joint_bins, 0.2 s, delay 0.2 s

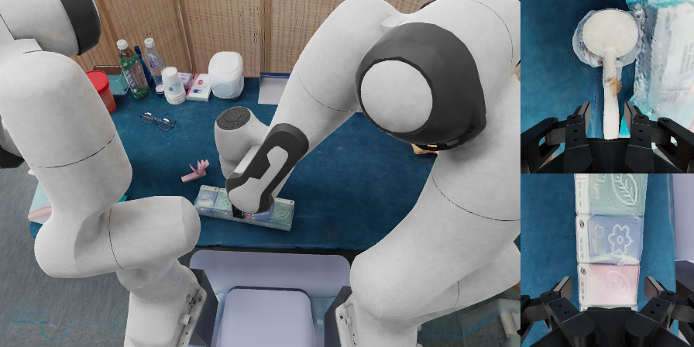R joints 19 12 31 -150 -18 158 117, 252 94 55, 0 -2 -100, -100 8 -1, 85. L joints 18 14 31 -142 -19 153 118, 293 624 74, 2 -1 -100, -99 13 -2, 40. Camera -200 -14 854, 57 8 -82, 12 -99 -1

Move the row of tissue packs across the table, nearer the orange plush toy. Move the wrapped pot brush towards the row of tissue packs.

132 132 123 129 122 131 132 255 131 132 124 129 124 130 131 120
